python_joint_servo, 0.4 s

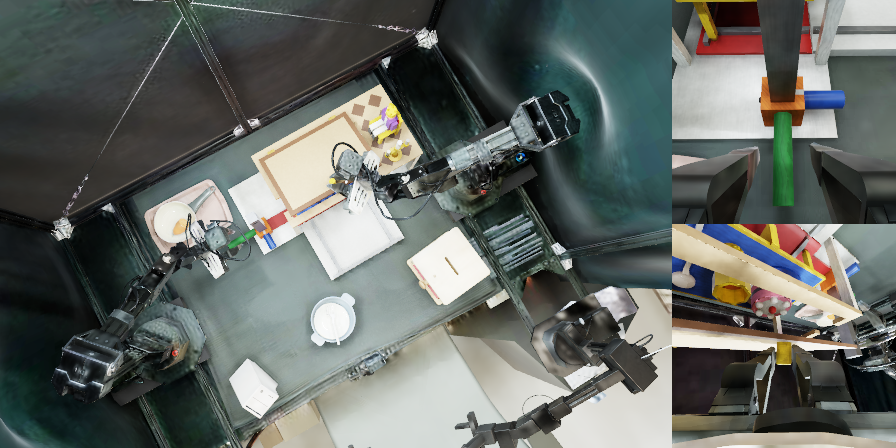R joints -6 -23 41 -50 38 80, 133 -118 231, 53 57 -62, -64 75 14, 14. L joints 43 -10 58 -78 28 109, 148 169 87, 1 -71 -70, -100 -2 0, 35. Camera -109 9 1459, 12 -7 -99, -48 -88 0
right.servo_j([-0.109, -0.398, 0.709, -0.881, 0.661, 1.399])
right.gripper.move(0.014)
left.servo_j([0.752, -0.181, 1.008, -1.360, 0.481, 1.904])
left.gripper.move(0.035)

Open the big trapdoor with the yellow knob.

right.servo_j([-0.471, -0.372, 0.397, -0.031, 0.799, 0.708])
right.gripper.move(0.000)
left.gripper.move(0.036)
